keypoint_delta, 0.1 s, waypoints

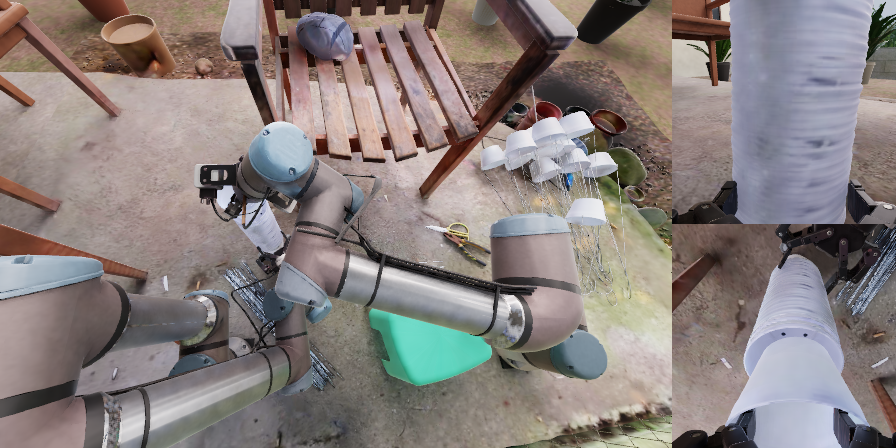R -228 482 269, -54 81 23, -39 -1 -92, 65. L -210 729 235, -59 28 76, 79 0 62, 88. Camera 844, 2 93 38, 100 -3 0

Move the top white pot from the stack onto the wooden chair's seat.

R498477501511504519494503477 L500500500501500500500500500
